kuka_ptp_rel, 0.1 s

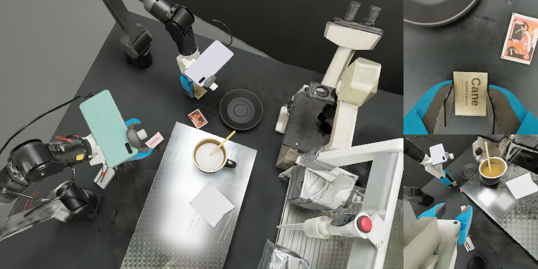R joints 56 45 -58 -1 65 153, 149 -66 214, 34 49 -81, 61 -76 -21, 67. L joints -14 71 -50 -1 59 147, 235 199 28, 19 -10 -98, -48 -88 0, 43. Camera 372 -244 1014, -7 27 -96, 96 26 0

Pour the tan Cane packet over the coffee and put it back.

R: GRIP(66.3)
L: PTP_REL {A1 -0.03, A2 0.06, A3 0.08, A4 0.01, A5 -0.10, A6 -0.01}
L: GRIP(39.6)
